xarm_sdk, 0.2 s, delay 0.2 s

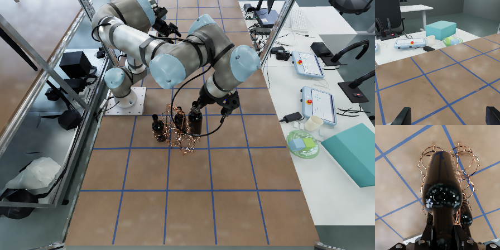R 467 -670 356, -36 21 -91, -49 -87 0, 30. L 366 -99 289, 79 -45 -43, -50 -87 0, 88. Camera 441 -1060 896, -1 49 -87, 100 0 -1
right.set_servo_cartesian([467.1, -669.8, 356.2, -179.8, 24.8, -29.1])
right.set_gripper_position(293)
left.set_servo_cartesian([365.5, -98.9, 289.1, -179.8, -64.8, -30.0])
left.set_gripper_position(850)

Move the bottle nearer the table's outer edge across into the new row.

right.set_servo_cartesian([465.9, -644.9, 357.6, -179.7, 24.6, -29.1])
right.set_gripper_position(0)
left.set_servo_cartesian([365.6, -98.9, 289.2, -179.8, -64.8, -29.9])
